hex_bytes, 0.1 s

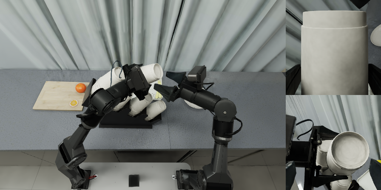R 85 412 344, -82 9 56, 56 28 78, 91. L 17 457 402, 57 30 76, 43 68 -59, 80. Camera 883, 2 83 56, 100 -3 0

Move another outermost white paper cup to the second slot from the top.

80580080480080080021C7FC7FC8008008008004F0
